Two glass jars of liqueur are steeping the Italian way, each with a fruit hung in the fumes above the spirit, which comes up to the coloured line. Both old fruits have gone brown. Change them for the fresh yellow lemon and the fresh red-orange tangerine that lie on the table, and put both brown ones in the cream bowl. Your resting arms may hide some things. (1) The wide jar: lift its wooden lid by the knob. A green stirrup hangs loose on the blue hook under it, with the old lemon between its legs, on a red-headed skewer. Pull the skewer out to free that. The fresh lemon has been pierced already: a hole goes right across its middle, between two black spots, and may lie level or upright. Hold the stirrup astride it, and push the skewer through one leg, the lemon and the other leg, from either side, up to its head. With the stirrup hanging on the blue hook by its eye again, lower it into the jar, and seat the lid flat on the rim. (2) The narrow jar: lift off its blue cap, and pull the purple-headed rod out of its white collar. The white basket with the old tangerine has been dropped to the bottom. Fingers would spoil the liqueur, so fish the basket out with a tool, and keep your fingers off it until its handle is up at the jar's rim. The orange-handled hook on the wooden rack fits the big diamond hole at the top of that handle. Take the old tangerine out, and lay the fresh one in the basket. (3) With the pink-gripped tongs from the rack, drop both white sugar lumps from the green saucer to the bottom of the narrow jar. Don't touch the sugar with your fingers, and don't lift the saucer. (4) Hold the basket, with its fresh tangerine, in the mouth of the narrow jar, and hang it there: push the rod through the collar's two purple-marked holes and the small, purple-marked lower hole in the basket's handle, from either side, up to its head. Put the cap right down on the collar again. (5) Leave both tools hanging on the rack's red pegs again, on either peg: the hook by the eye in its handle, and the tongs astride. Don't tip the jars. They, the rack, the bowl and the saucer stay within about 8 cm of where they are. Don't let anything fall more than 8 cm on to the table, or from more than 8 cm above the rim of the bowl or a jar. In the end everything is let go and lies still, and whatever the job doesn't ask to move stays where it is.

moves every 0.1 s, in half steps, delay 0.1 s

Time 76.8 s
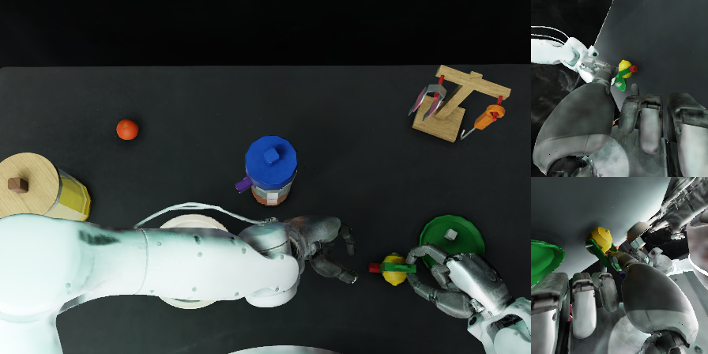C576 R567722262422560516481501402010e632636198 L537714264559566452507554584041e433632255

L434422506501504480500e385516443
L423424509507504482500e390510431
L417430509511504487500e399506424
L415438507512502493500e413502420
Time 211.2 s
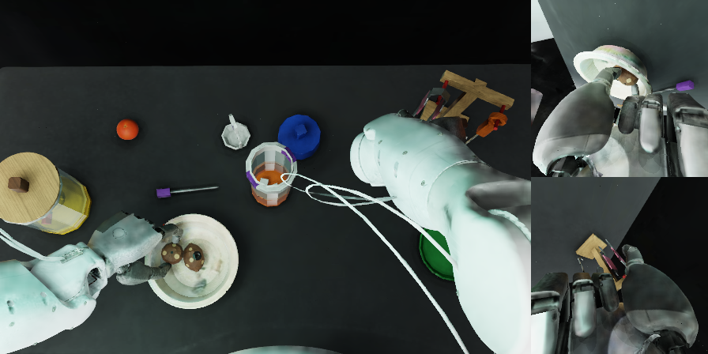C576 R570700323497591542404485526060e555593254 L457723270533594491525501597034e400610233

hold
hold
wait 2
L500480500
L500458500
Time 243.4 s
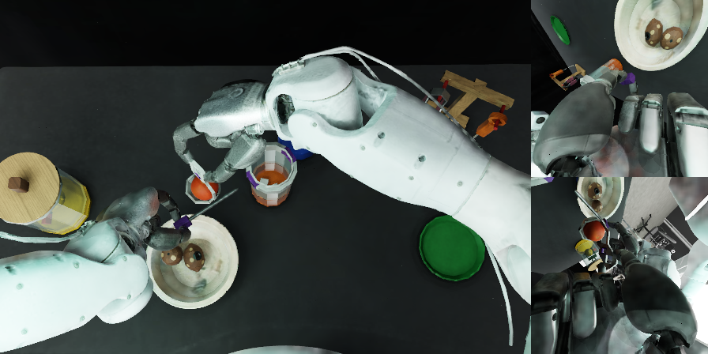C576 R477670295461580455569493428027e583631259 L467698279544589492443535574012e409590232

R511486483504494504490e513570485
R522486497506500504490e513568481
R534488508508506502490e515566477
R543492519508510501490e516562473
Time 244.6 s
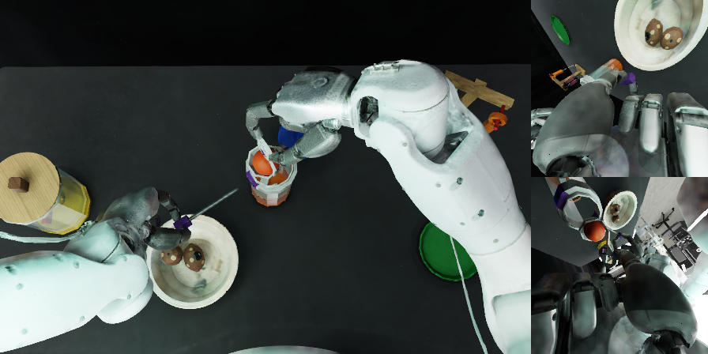C576 R503668304457586474554501416027e591663245 L467698279544589492443535574012e409590232

R508502502e502504496
hold
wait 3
R500512498 L502500502
R500524498500500502490 L504500502
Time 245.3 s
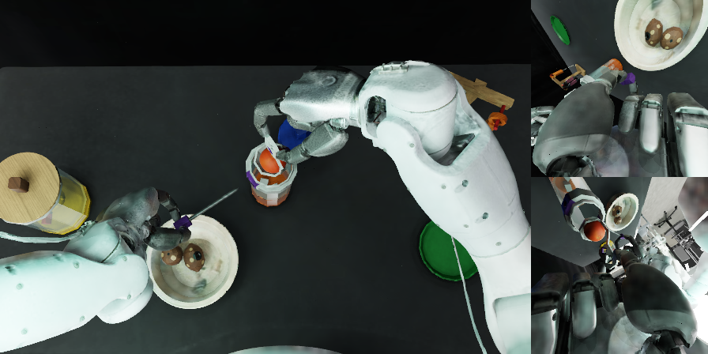C576 R505669305457586474552501415027e592664244 L467698280544589492443535575012e409589232

R500524498 Le527480510
R500524500e520488497 L502500502e537474512
R500528500e522484497 L504498504
R504528502 L504500502
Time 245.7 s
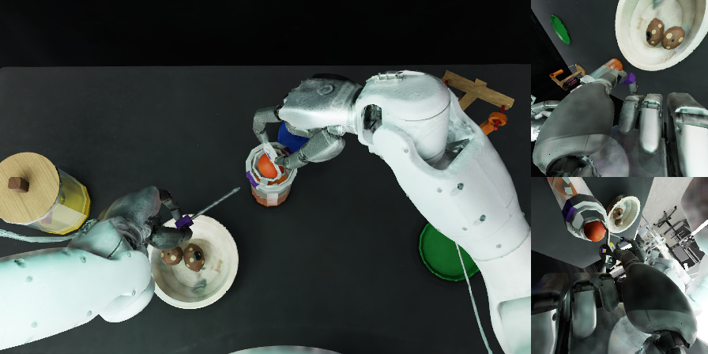C576 R505673304456586474552501415027e593664243 L467698280544589492443535574012e413587233

R500522500 L504500502
R500524500 Le530482508
R500528500 L504500502498502502491e533478510
R500528500e512494497 L504498504
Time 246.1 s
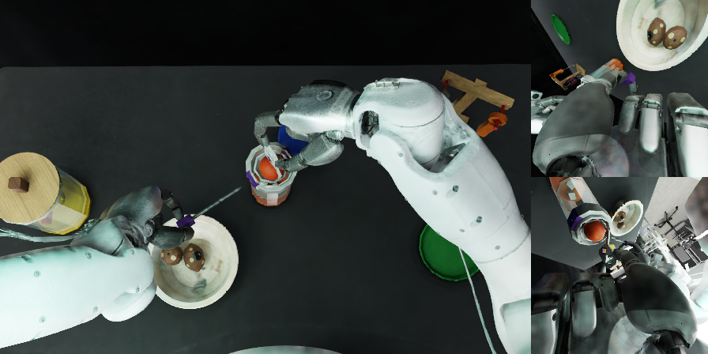C576 R505679304456586474552501415027e595664242 L468698280544589491443535574012e416585235

R500522500e512490499
R502522502 L502500502
R500526500 L504500502e520490505
R502526500 Le524488507
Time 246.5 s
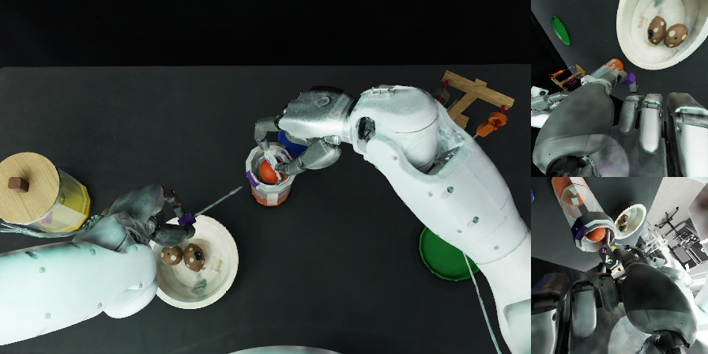C576 R505684304456586474552501415027e596663241 L469698281544590491444535575012e418584235

R502522500 L502500502
R500522500 L504500502
R500520500 L504500502
R500518500
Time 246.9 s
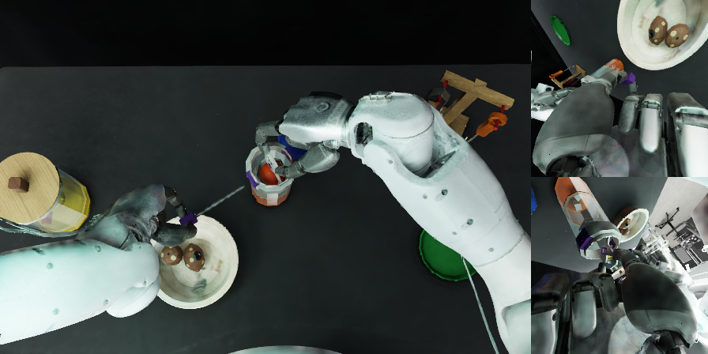C576 R505689304456586474552501414027e596664240 L469698281543590490444535575012e421582236

R498516500
R498514500 L502500502e514494503
R500512500 Le516492505
R500510500 L502500502
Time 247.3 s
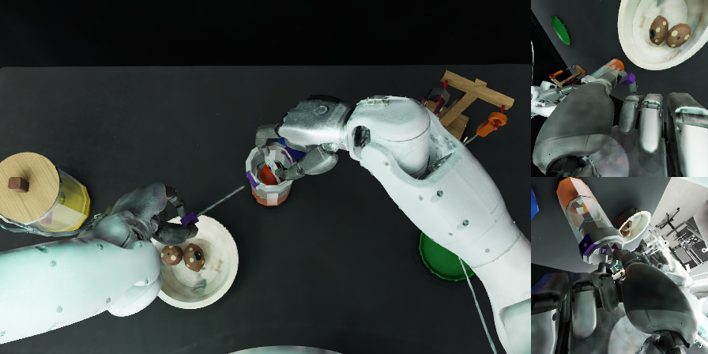C576 R505692304456586474552501414027e596665240 L469698281544590490444535575012e422582236

R498506498 L506500502
R498502498 L508500504
L506500504
L506500504
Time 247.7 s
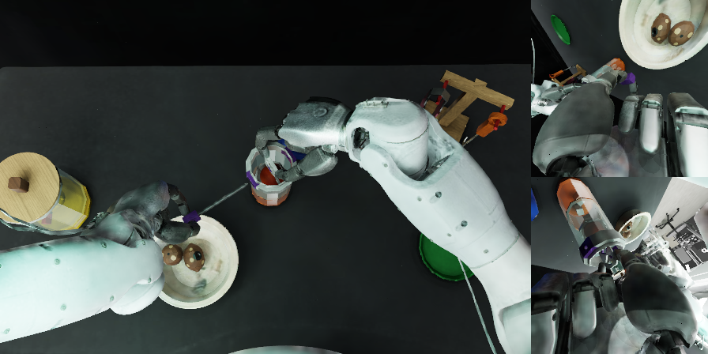C576 R505693304456586474552501415027e596665240 L470698282544590491444535575012e423582237

L506500502
L506500502
L504502502
L506502502e518494505
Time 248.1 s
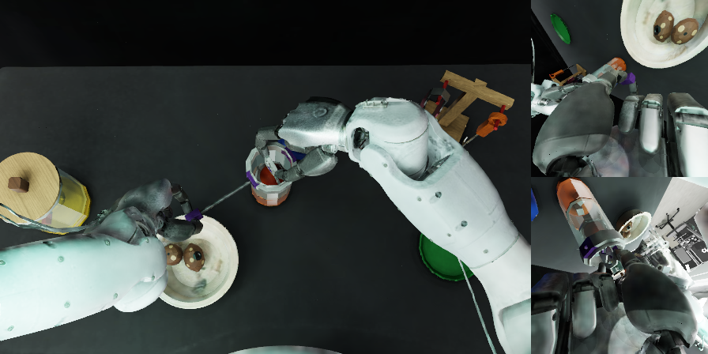C576 R505693304456586474552501415027e596665240 L471698283543590491444535575012e424582238

L506500502e520494505
L506500504
L506500504
L508500502
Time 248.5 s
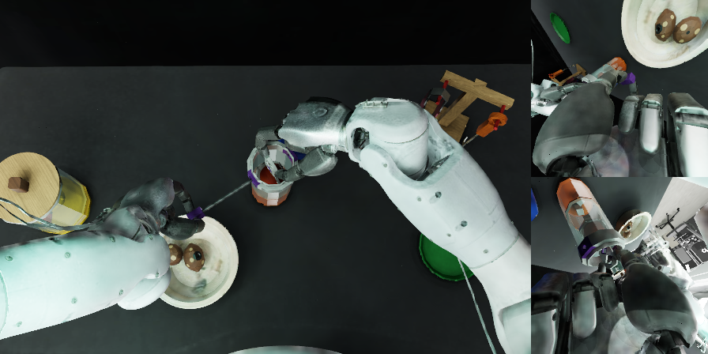C576 R505693304456586474552501415027e596665240 L472698283543590491443535575012e426581238

L508500502
L506500504
L506500504
L506500502
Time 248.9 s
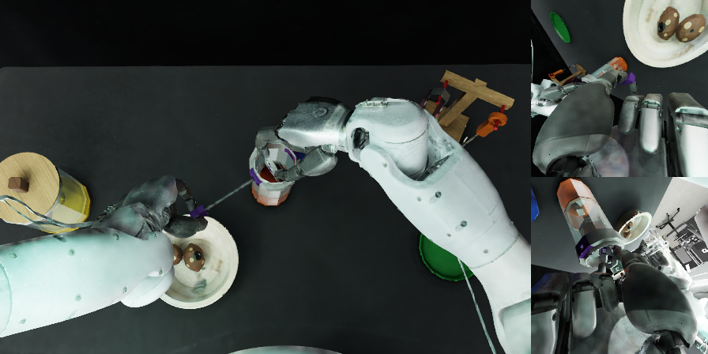C576 R505693304456586475552501414027e596665240 L473698284543590491443535575012e427582239

L504500500
hold
hold
hold
hold
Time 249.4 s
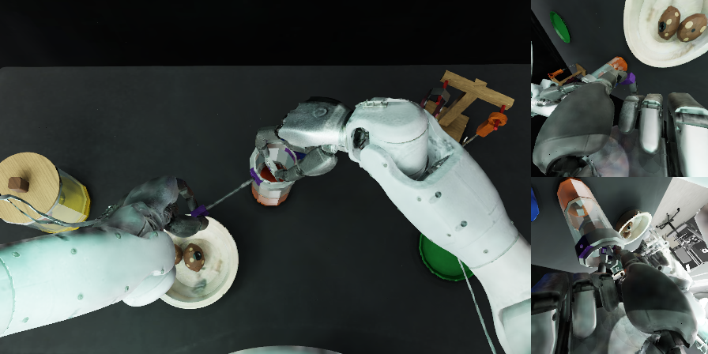C576 R505693304456586475552501414027e596665240 L474698284543590491443535574012e427582239

hold
hold
hold
L498500498
L494500496
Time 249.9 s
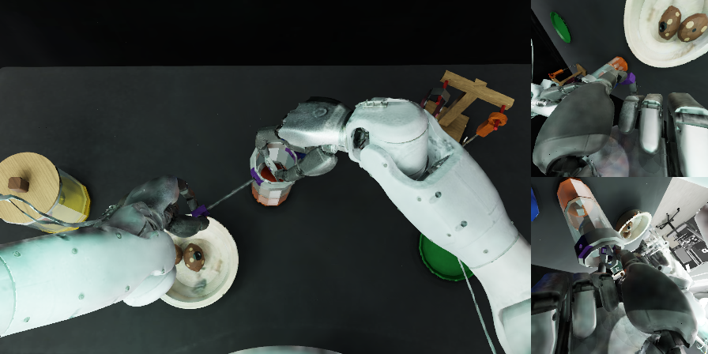C576 R505693304456586474552501415027e596665240 L474698284543590491444535575012e427582239

L492500496
L494500498
L494500498
L492500496
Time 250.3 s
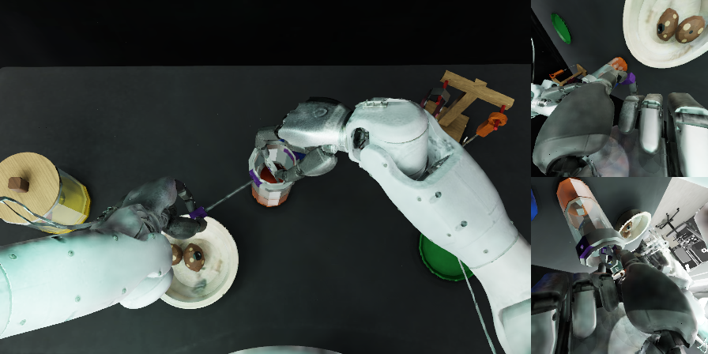C576 R505693304456586474552501415027e596665240 L473698283544589490444535575012e427581239

L492500496
L492500498
L492500496498498504491
L494500494496496506491
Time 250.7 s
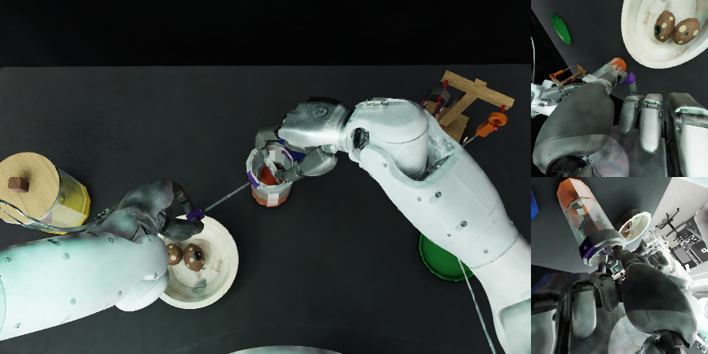C576 R505693304456586474552501415027e596665240 L472698282543590490444535575012e426581238

L494500494496494508491
L492502494496494508491
L492502494496494508491
L494500496496496504491e524488502
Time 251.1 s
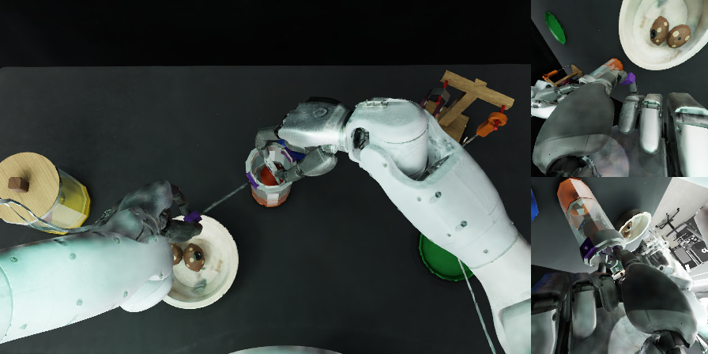C576 R505693304456586474552501415027e596665240 L471698281539591489439535572012e428579238

Le520490501
hold
hold
hold
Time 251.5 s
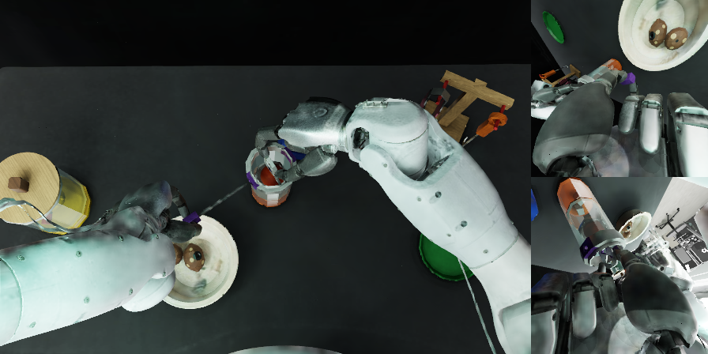C576 R505693304456586474552501415027e596665240 L470698281539591488439535571012e431578238

L502502496500498502491
L506502496500496502491
L504502496
L504502500
L504500502
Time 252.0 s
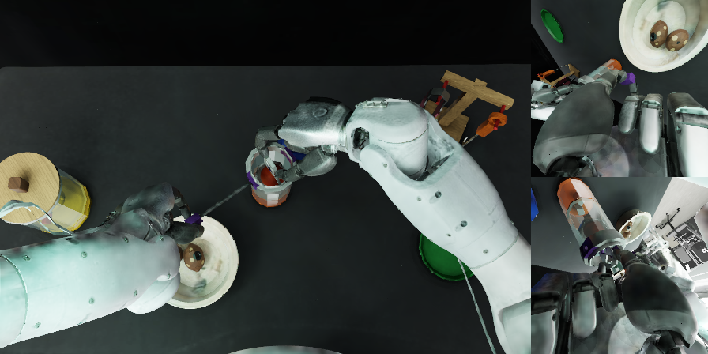C576 R505693304456586474552501415027e596665240 L471698281538592489437535570012e432578238

L504500504e518494503
L504500504e520494503
L506500504
L506500502
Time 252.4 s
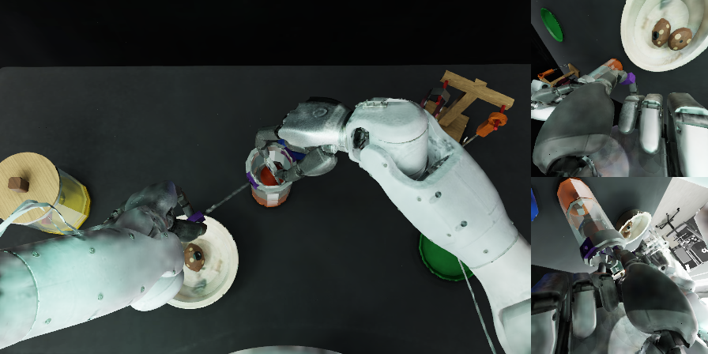C576 R505693304456586474552501415027e596665240 L472698282538592489437534570012e435578239

L506502502
hold
L502502502
L504500502
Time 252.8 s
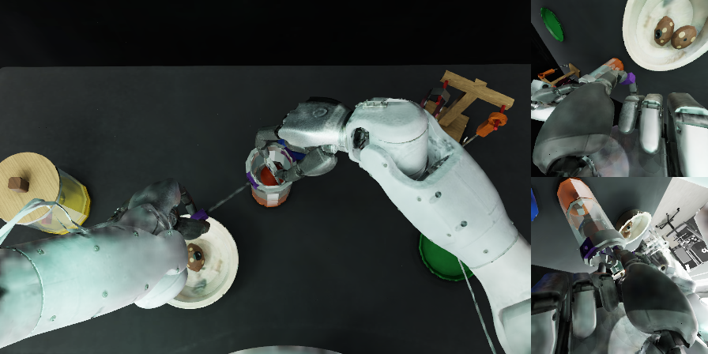C576 R505693304456586474552501415027e596665240 L474698282538592489437534570012e436578239

L504500502
L504502502e516496503
Le516496501
hold
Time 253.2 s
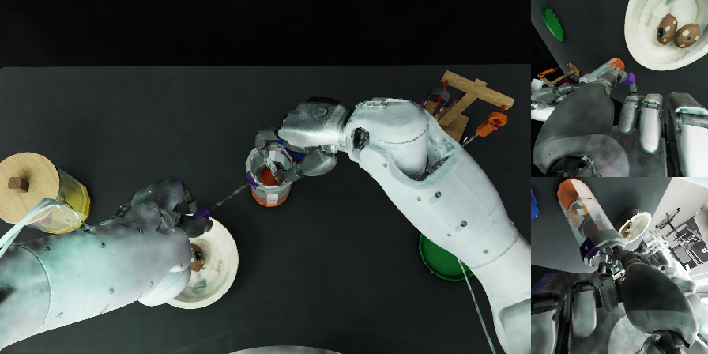C576 R505693304456586474552501415027e596665240 L475698283538592489437534570012e437578240

hold
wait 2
L502500502
L504500504
L506500504
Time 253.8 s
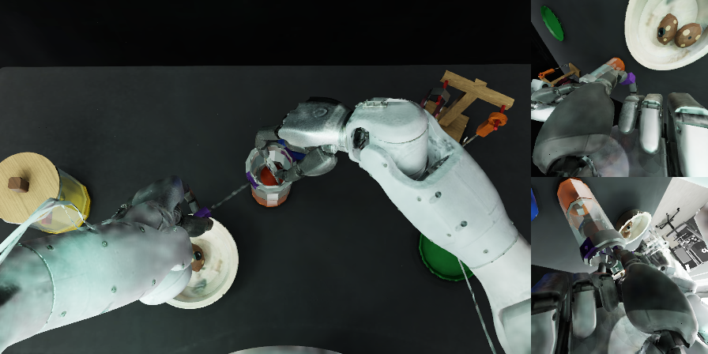C576 R505693304456586474552501415027e596665240 L475698283538592489437535570012e438578240

L506498504
L506498504
L504500504
L504500502
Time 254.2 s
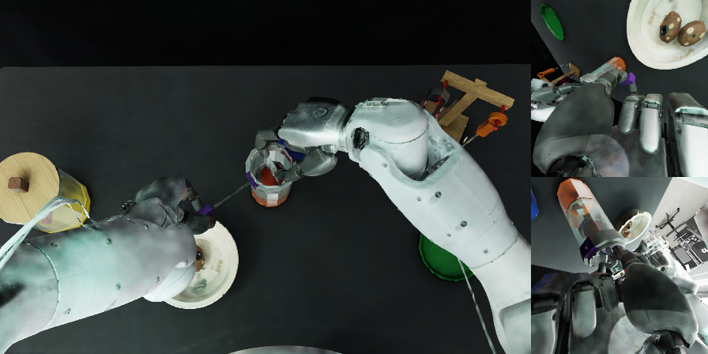C576 R505693304456586474552501415027e596665240 L476698284538592489437535570012e439578240

L504500504
L506500504
L506500504
L506500504
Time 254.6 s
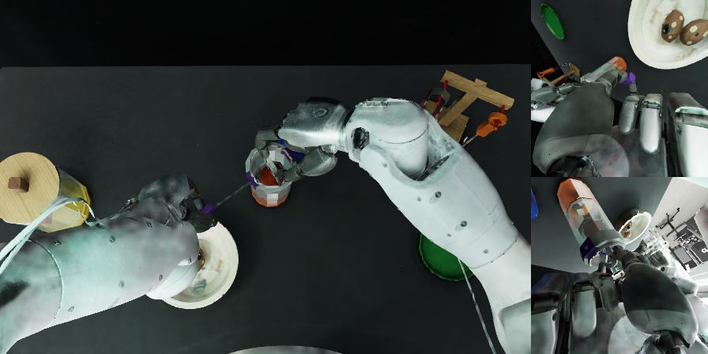C576 R505693304456586474552501415027e596665240 L477698285538592489437535570012e439578241

L504500502e514496501
L506500502e514496501
L506498506
L506500504
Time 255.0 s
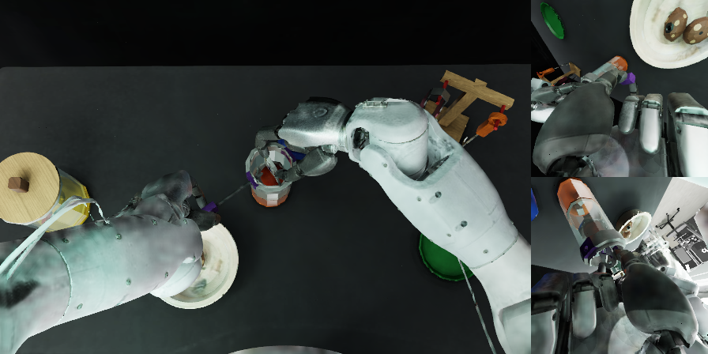C576 R505693304456586474552501415027e596665240 L478698285538592489437535570012e441578241

L506500504
L508500504
L506500502
L504500504
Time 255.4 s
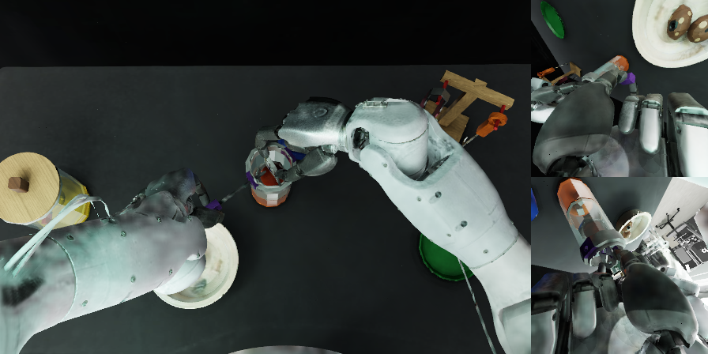C576 R505693304456586474552501415027e596665240 L479698286538592489437535570012e442578241

L504500504
L506500504
L508500504
L508500504
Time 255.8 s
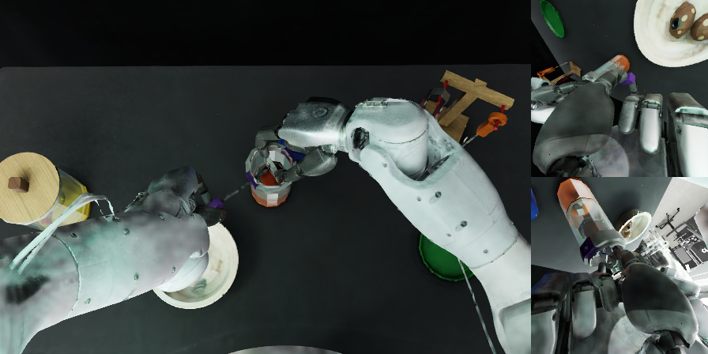C576 R505693304456586474552501415027e596665240 L480698287538592489437535570012e443578242

L504500502
L504500502
L506500504
L506500504
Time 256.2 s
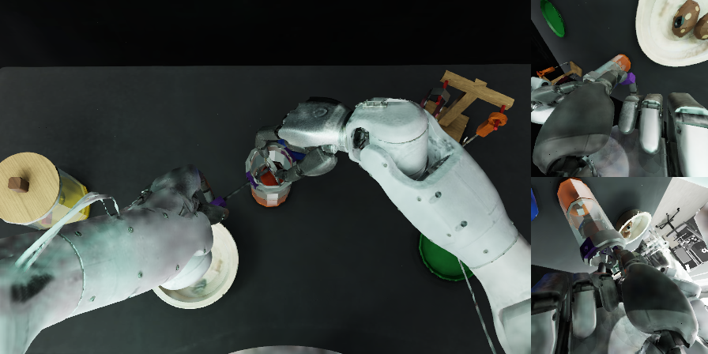C576 R505693304456586474552501415027e596665240 L481698288538592489437535570012e443579242

L506500504
L506500504
L504498504
L504498504
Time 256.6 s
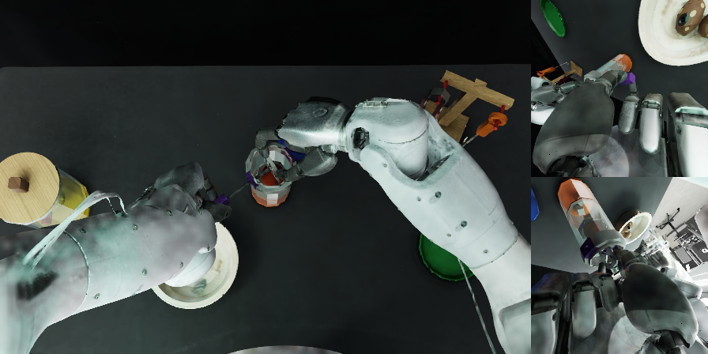C576 R505693304456586475552501414027e596665240 L482698288538592489437535570012e444579242

L506500504
L508500504
L506500504
L506500504
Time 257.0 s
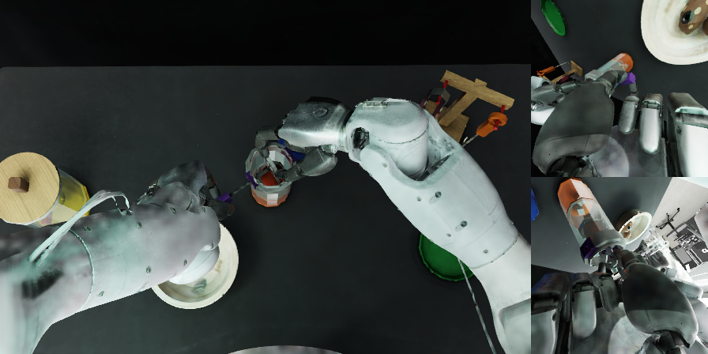C576 R505693304456586474552501415027e596665240 L483698289538592489437535570012e445579243

L504500502
L504500502
L506500504
L506500504
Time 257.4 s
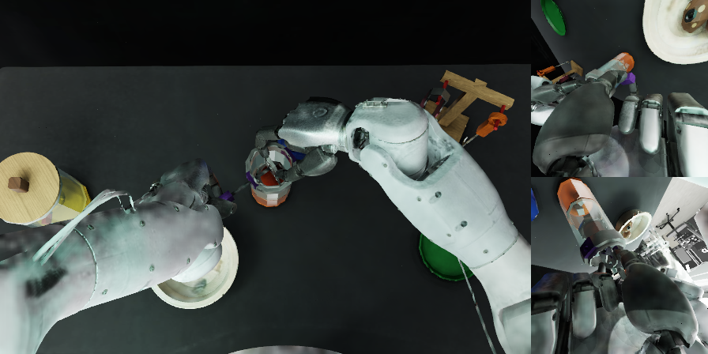C576 R505693304456586474552501415027e596665240 L484698290538592489437535570012e445580243

L506500504
L506500504
L504500504
L504500504
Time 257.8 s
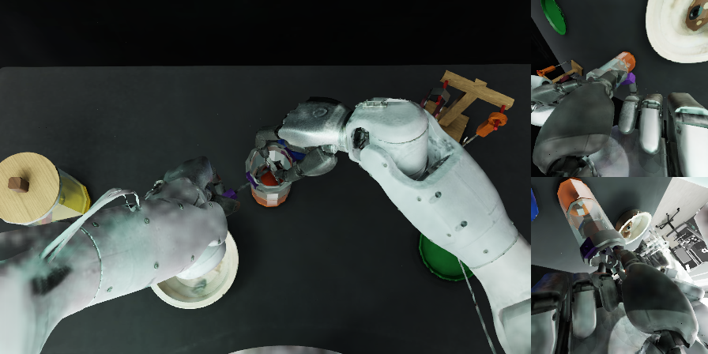C576 R505693304456586474552501415027e596665240 L485698291538592489437535570012e446580243

L506500504
L506500504
L506500504
L506500504
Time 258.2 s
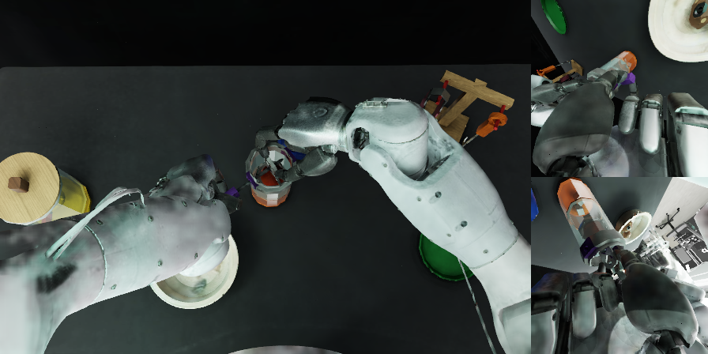C576 R505693304456586474552501415027e596665240 L487698292538592489437535570012e446580244

L504500502
L504500502
L506500504
L506500504
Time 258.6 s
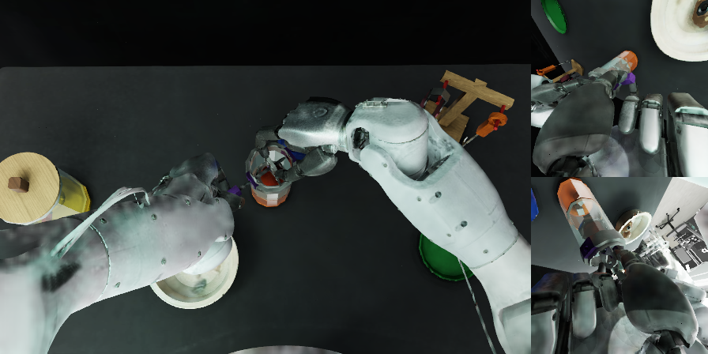C576 R505693304456586474552501415027e596665240 L488698292538592489437535570012e447581244

L506500504
L506500504
L504500502
L504500504
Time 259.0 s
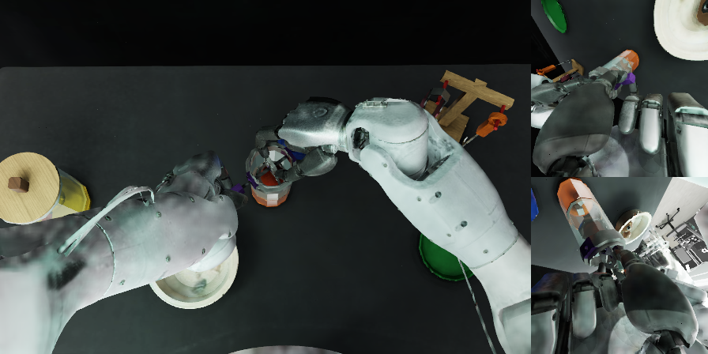C576 R505693304456586474552501415027e596665240 L489698293538592489437535570012e448581245

L506500504
L506500504
L506500504
L506500504
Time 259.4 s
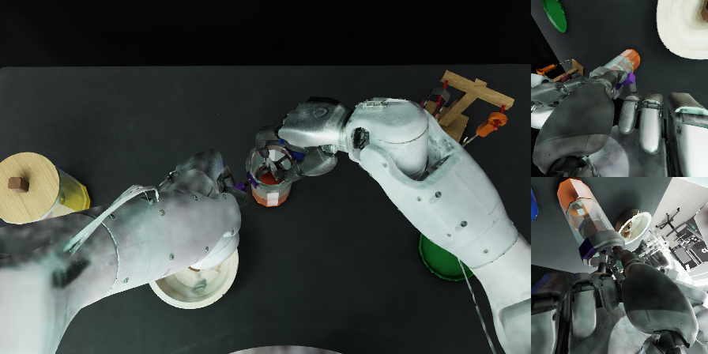C576 R505693304456586474552501415027e596665240 L490698294538592489437535570012e448581245

L504500504
L504500504
L506500504
L506500504
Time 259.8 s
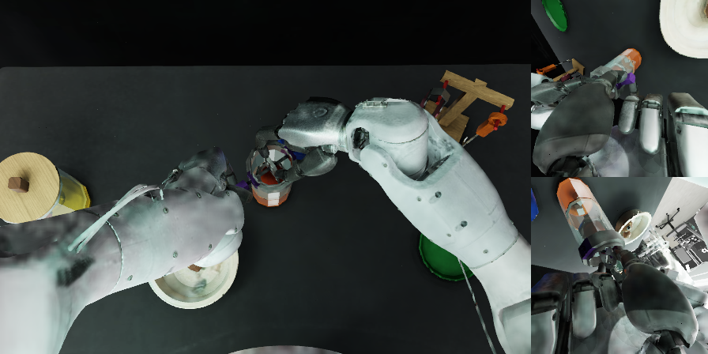C576 R505693304456586474552501415027e596665240 L491698294538592489437535570012e449582245

L506500504
L506500504
L504500502
hold
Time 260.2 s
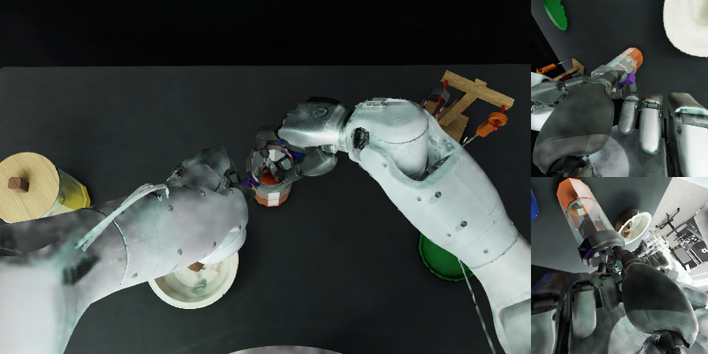C576 R505693304456586474552501415027e596665240 L492698295538592489437535570012e450582246

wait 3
R500502500
R500504500
R500504500500500500526
R500502502500500500526
R500500502500500500520
R502500500
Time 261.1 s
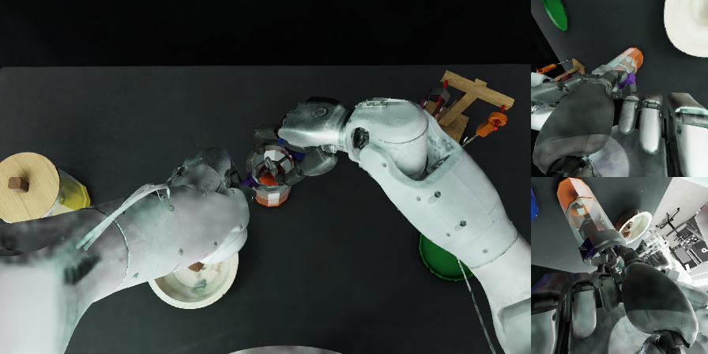C576 R505693304456586474552501415045e596665240 L492698295538592489437535570012e450582246

hold
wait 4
R500490500
R500478500
R500470500
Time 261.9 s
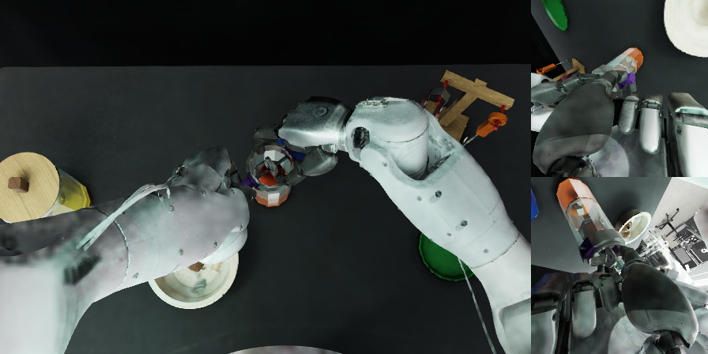C576 R505692304456586474552501415048e596665240 L492698295538592489437535570012e450582246

R500472502
R498472502 L498500500500500500530
R498470502 L498500500500500500530
R498470502 L500500500500500500521
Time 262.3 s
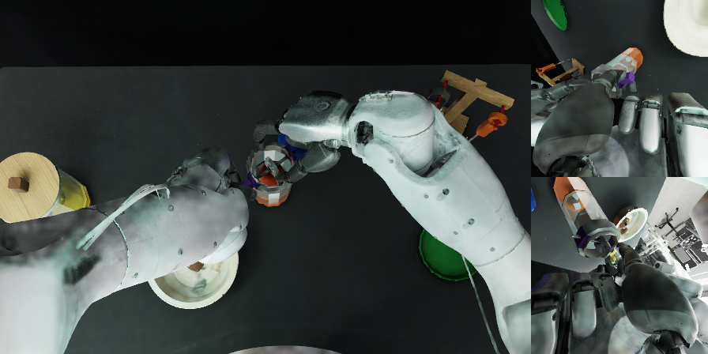C576 R505687304456586474552501415048e596664241 L492698295538592489437534569025e450582246

R498474500
R500484500 L496490500
R500494502 L490478499
L486474499
